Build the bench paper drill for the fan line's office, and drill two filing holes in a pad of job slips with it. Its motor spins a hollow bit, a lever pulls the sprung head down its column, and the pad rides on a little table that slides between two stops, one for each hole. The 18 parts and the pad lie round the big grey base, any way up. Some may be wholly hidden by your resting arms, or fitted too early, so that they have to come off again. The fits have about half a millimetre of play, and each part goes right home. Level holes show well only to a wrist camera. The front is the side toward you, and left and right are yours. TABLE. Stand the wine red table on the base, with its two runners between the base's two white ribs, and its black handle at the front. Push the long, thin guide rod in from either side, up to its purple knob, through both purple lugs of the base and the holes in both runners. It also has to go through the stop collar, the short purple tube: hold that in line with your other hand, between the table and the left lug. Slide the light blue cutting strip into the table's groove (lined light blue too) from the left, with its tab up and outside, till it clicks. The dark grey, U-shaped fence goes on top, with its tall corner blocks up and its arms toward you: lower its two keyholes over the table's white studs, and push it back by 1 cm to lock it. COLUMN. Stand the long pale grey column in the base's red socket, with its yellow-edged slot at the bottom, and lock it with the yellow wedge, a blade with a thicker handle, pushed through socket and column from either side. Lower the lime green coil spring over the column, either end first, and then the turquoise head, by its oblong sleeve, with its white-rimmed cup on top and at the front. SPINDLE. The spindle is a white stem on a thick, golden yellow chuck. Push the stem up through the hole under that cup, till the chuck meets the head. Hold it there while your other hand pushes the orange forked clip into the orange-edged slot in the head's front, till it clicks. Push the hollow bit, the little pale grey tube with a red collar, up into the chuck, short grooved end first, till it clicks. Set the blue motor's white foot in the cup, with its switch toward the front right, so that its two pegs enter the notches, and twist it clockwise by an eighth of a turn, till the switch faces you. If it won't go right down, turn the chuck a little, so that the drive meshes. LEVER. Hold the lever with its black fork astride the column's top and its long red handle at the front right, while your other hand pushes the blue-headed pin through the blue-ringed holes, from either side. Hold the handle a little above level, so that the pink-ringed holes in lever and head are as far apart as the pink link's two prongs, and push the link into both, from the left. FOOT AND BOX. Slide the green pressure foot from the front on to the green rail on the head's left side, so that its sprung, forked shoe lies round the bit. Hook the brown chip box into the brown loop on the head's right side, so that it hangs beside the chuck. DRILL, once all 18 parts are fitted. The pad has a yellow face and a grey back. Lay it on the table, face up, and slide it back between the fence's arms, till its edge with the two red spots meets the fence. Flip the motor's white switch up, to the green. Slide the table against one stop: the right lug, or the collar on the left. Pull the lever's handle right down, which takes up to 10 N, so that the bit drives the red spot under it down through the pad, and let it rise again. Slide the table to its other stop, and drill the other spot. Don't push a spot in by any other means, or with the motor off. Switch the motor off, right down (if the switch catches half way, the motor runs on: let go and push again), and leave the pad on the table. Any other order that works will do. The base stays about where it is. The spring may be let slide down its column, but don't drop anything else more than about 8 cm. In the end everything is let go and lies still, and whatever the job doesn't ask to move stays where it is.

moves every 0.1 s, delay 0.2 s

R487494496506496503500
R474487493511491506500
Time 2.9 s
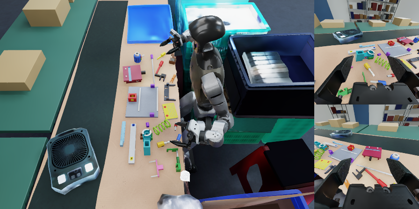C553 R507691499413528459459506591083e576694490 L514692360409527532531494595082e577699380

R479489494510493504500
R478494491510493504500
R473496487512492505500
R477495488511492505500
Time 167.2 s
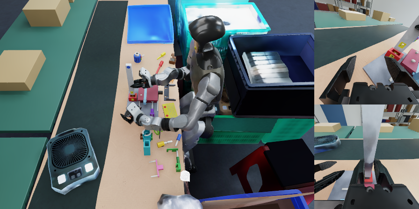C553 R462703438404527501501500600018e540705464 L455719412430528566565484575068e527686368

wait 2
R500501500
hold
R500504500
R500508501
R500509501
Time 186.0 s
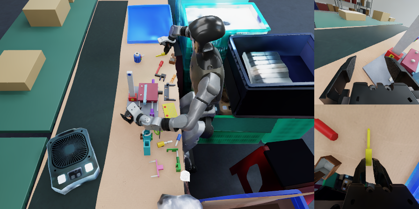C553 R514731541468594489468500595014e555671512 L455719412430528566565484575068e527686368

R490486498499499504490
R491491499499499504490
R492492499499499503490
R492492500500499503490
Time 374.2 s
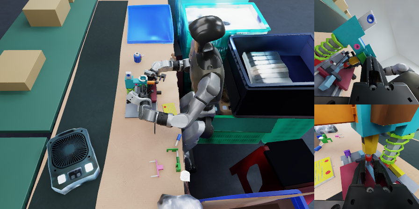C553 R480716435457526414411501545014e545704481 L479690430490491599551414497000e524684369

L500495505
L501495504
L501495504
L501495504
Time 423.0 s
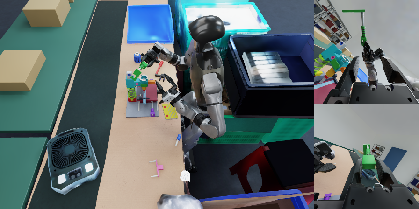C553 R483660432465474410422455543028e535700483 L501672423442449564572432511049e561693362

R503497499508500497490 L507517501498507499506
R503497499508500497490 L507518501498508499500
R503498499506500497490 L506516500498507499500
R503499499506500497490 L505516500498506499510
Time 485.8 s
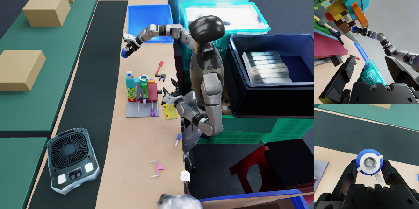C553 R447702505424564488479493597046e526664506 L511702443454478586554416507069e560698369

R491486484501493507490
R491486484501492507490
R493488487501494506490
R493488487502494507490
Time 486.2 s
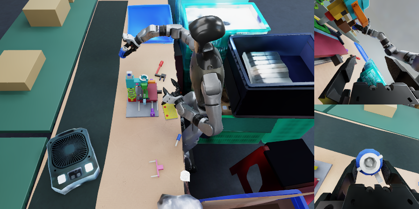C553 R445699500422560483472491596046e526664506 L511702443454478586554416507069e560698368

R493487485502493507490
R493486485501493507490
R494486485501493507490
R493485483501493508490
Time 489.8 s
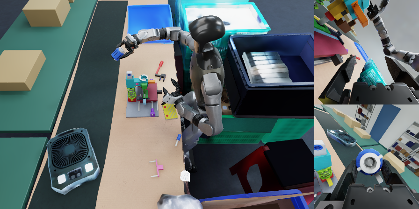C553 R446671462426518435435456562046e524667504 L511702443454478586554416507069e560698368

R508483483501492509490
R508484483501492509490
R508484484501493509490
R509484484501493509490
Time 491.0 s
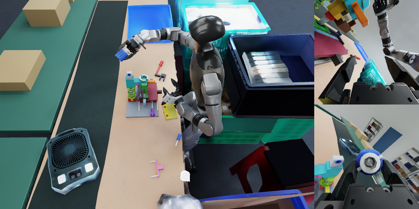C553 R454662449440507420435438544046e524667504 L511702443454478586554416507069e560698368

R509489490501495507490
R508489490501495507490
R507491492500496506490
R507491492500496506490
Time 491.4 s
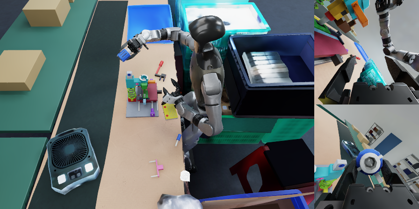C553 R457661446444505417437433539046e524667504 L511702443454478586554416507069e560698368

R507491492500496505490
R506492493500497505490
R506492494500497505490
R506492494500497505490
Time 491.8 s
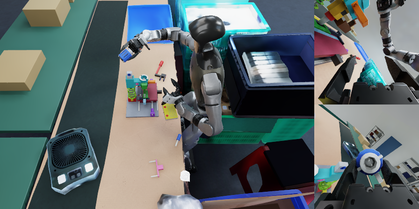C553 R459660445447504415438430536046e524667504 L511702443454478586554416507069e560698368

R505493495500497505490
R505493495500497504490
R505493495500497504490
R506493495500497504490
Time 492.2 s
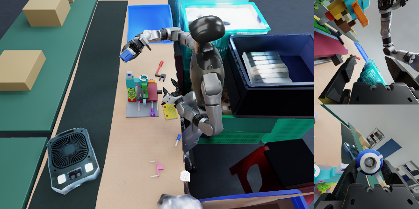C553 R461659443449502414440428534046e524667504 L511702443454478586554416507069e560698368

R506492494500497505490
R506493494500497505490
R505493495500497505490
R506493495500497505490
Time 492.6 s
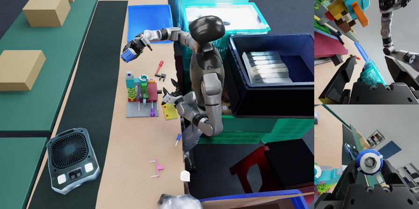C553 R462658442451502413441426531046e524667504 L511702443454478586554416507069e560698368

R504494496500498503490
R503494497
R501495498
R501495499
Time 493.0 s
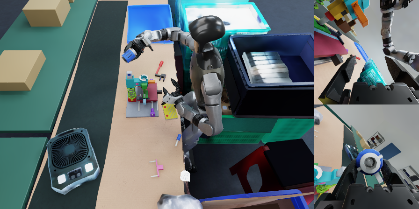C553 R463658441453501412442424530046e524667504 L511702443454478586554416507069e560698368

R501495499
R501495499
R500495499
R500497499
hold
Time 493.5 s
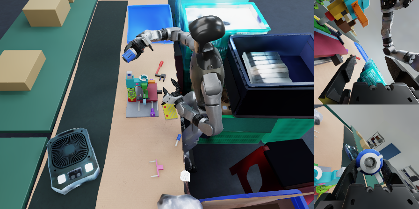C553 R463657441453501412442424530046e524667504 L511702443454478586554416507069e560698368

hold
hold
R505498497500498503490
R510497494501495506490
R514496491502494508490
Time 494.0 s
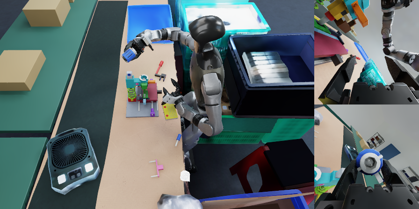C553 R464656440454500411443423529046e524667504 L511702443454478586554416507069e560698368

R515497490503493508490
R512498492503495506490
R512498493503495506490
R514498492503494507490
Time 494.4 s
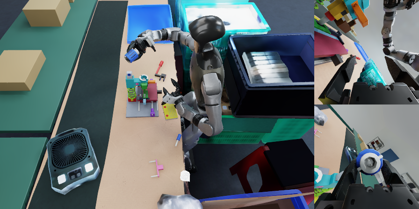C553 R468655438460499408449417523046e523667504 L511702443454478586554416507069e560698368

R516497491503493508490
R517497491503493508490
R513498493502495506490
R513499494502495506490
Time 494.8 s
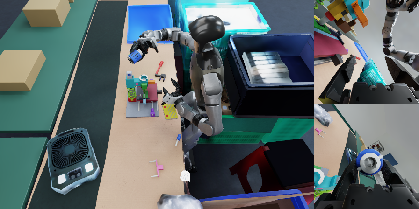C553 R473654435467499406455412517046e523667504 L511702443454478586554416507069e560698368

R513499494503495507490
R516499493503494509490
R516500493504494509490
R511499495502496506490
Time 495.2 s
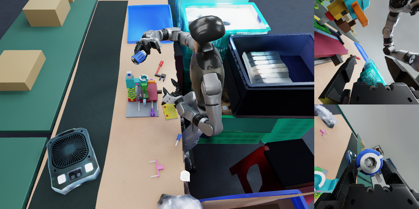C553 R477654433473499404461408512046e523667504 L511702443454478586554416507069e560698368

R511501496503496506490
R513501495503495507490
R516501494504494509490
R516501494503494509490
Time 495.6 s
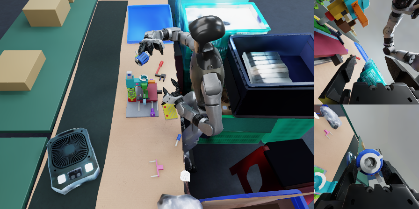C553 R482653431479500402469405506046e523667504 L511702443454478586554416507069e560698368

R517502495504494509490
R517503496504494509490
R517505496504494510490
R514504496503495508490
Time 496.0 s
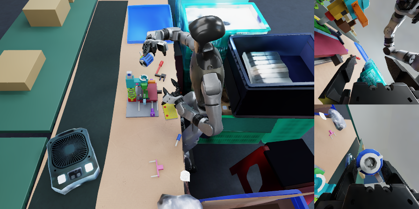C553 R487654429486503401480402500046e524667504 L511702443454478586554416507069e560698368

R514506496504496509490
R515507497504495509490
R516508497505495510490
R512506498504496508490
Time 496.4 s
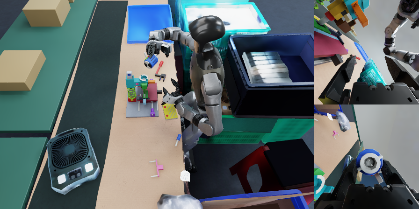C553 R493655427491506401493400494046e524667504 L511702443454478586554416507069e560698368

R512507498504496508490e501505500
R513509498504496509490e501506500
R515510498505495510490
R511508498505496508490
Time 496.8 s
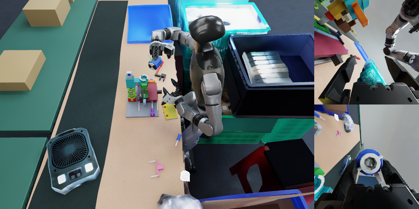C553 R497657427496510401505401490046e524667504 L511702443454478586554416507069e560698368

R510509499504496508490
R511511499505496509490
R514512498506496511490
R510508499504497507490
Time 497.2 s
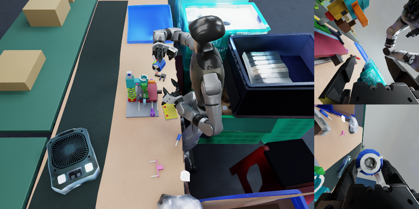C553 R501659426499515401516402485046e525668504 L511702443454478586554416507069e560698368

R509510500504497507490
R509512500505497509490
R510514500506496511490
R510515500506496512490
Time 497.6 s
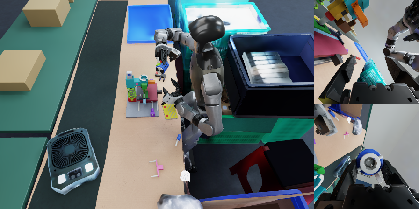C553 R505663426501522402531407480046e525668505 L511702443454478586554416507069e560698368

R509516501506497512490
R509516501506497511490
R508516501506497512490
R507517502507497512490
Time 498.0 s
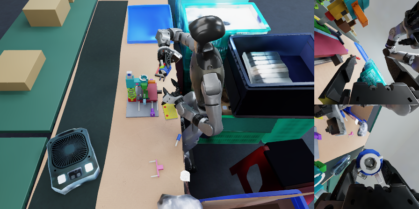C553 R508667426501529404546415475046e526669505 L511702443454478586554416507069e560698368

R506516502506498511490
R504516502506498511490
R503515502506498511490
R503515502506499510490
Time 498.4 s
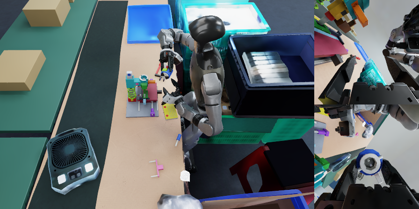C553 R510672427499536407558424470046e527670505 L511702443454478586554416507069e560698368

R503513502504499507490
R502512501504499506490
R501511501504499506490
R501512502504500505490
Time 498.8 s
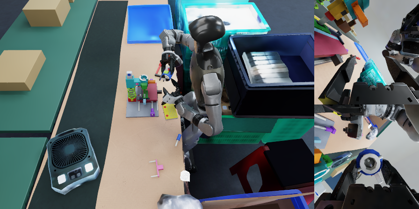C553 R510676427495541409569436467046e528672505 L511702443454478586554416507069e560698368

R500511502503500505490
R500510502503500504490
R501509501503500504490
R501509501502500503490
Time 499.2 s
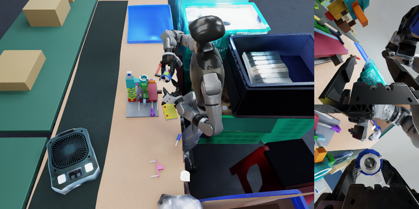C553 R510679428491544411575444465046e529673505 L511702443454478586554416507069e560698368

R501509501502500502490
R500509501502500501490
R501509501502500501490
R501509501502500501490
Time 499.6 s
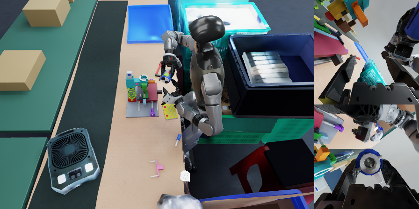C553 R510681429489546412577449463046e529674505 L511702443454478586554416507069e560698368

R501509501502500502490
R501508501502500502490e501510496
R501509501502500502490e501510496
R501509501502500502490
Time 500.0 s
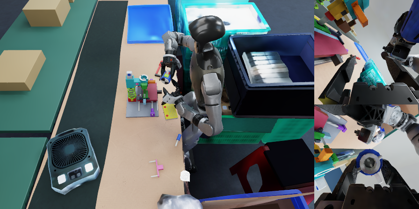C553 R510682429487547413580453462046e530676505 L511702443454478586554416507069e560698368

R500510502503500502490
R501507501
R502505500
R503504499
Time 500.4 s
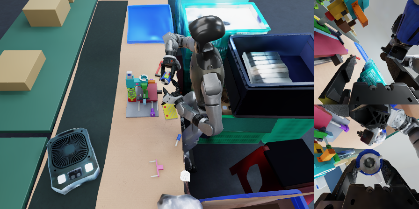C553 R509684429484549414582457461046e530678504 L511702443454478586554416507069e560698368

R502504499
R502504499
R502504500
R502503500
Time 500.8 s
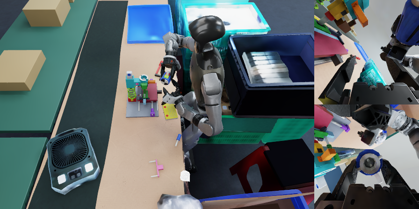C553 R509684429485549414582457461046e530678504 L511702443454478586554416507069e560698368

R501502500
hold
hold
hold
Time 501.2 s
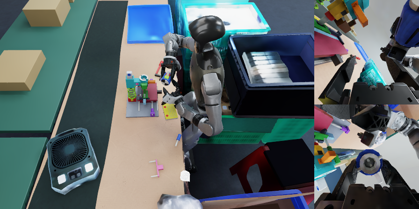C553 R510685429485549414581456461046e530678504 L511702443454478586554416507069e559698368

hold
L500497496498503507500
L501494491496505514500
L500492489495507520500
L499490489495507521500
L497490489494507522500
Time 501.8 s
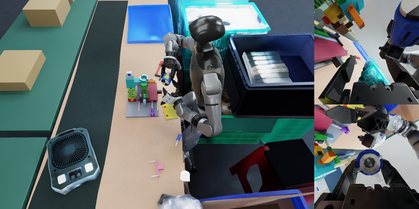C553 R510685429486549414581456461046e530678504 L511701441462476589564424506069e557697366

L496490488494506521500
L495491488494506522500
L495491488494505522500
L494491487494505522500
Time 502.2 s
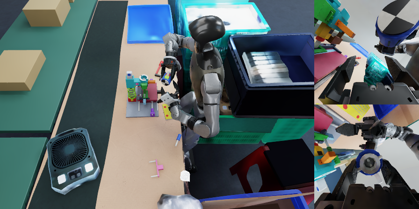C553 R510685429486549414581456461046e530678504 L511697437477474594582442504069e553694363

L494491486494505522500
L493491486494505522500
L493491485494505523500
L492491485494505523500e492496498
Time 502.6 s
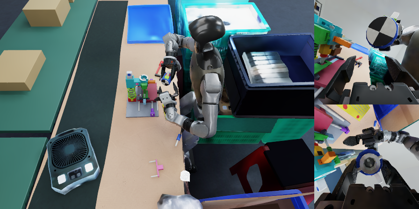C553 R510685429486549414581456461046e530678504 L510694433491476597594465500069e549692361

L492490484494505522500e492496499
L493493489495502515500
L493493489495502515500
L493492487495503517500
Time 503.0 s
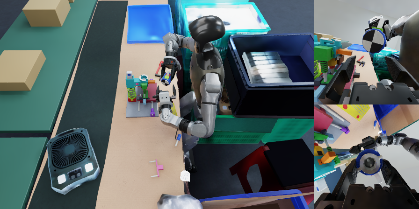C553 R510685429486549414581456461046e530678504 L509691429503481598599487494069e546690361

L492492488496502515500
L492492488496502516500
L492491487495503518500
L492492489496502515500
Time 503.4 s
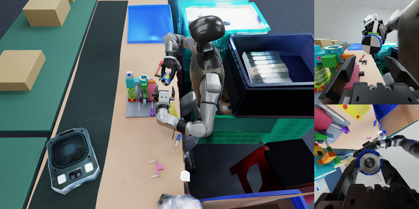C553 R510685429486549414581456461046e530678504 L508689426511487599599502489069e544688360

L493491488496502516500
L493489487495503518500
L493490489496501515500
L493490490496501516500
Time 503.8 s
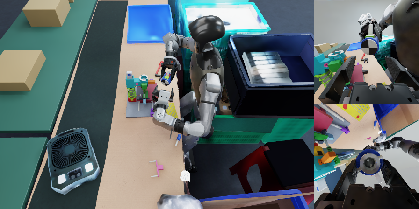C553 R510685429486549414581456461046e530678504 L508687423519495598596520482069e541686360

L494489490496502518500
L495487491494504522500
L496487493494504523500
L497490497496502517500
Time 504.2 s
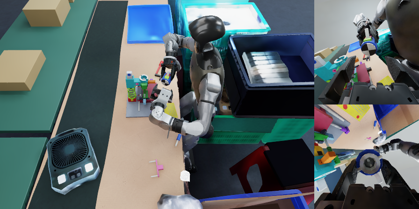C553 R510685429486549414581456461046e530678504 L508684420524504597590537476069e539684359

L497493501498500511500
L498494503499499507500e496490497
L498494503499499507500e496489496
L499495503499500506500
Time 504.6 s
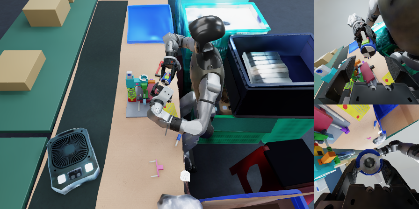C553 R510685429486549414581456461046e530678504 L508683421526512596583548472069e537682359

L499494504501500505500
L498494504500500505500
L498494504500500505500
L498494504499499506500
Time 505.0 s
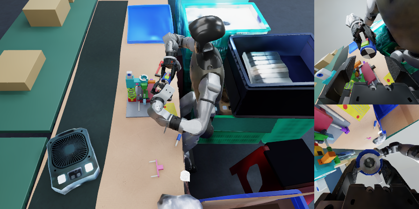C553 R510685429486549414581456461046e530678504 L509683422527514595581551470069e536681358

L498495504499499505500
L497495504499499505500
L496495503500499505500
L496495502500499504500
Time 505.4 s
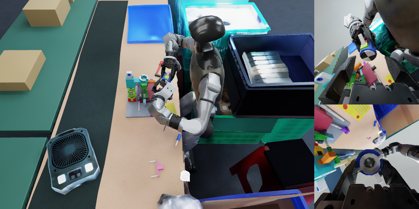C553 R510685429486549414581456461046e530678504 L510682424527517595578553468069e536680358

L496495500e497494499
L496495500
L496495499
L495494499
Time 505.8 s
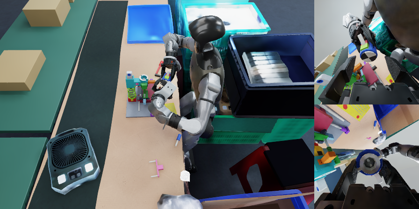C553 R510685429486549414581456461046e530678504 L510683424527519594577555467069e535680358

L495494499
L496496499
L498498499
hold
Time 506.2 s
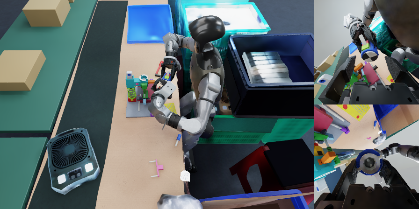C553 R510685429486549414581456461046e530678504 L509682424526518595577556468069e535679358

hold
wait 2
L501500504
L503501508
L504503510
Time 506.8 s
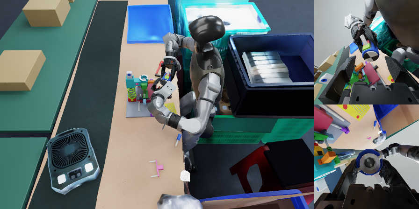C553 R510685429486549414581456461046e530678504 L508681424525517595577556469069e535679358

L505505511500501500500
L505504510
L505504509
L505504507
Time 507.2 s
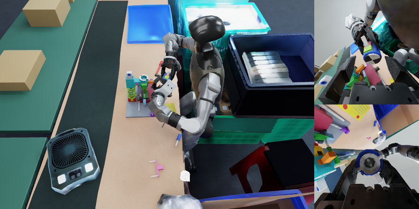C553 R510685429486549414581456461046e530678504 L509681427525516596577557471069e535679358

L504504506
L504504506
L504504507
L504504507
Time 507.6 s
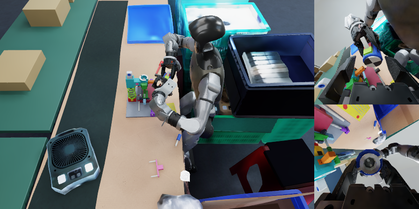C553 R510685429486549414581456461046e530678504 L510681429525516596577557471069e534680359

L504504507
L504504506
L504504506
L504503507
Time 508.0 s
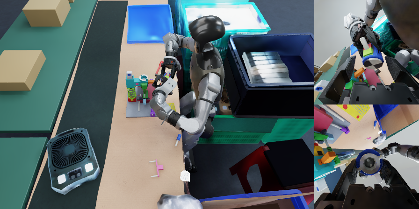C553 R510685429486549414581456461046e530678504 L510682431525516596577557471069e534681359

L504503507
L505504507
L505504507
L504503507
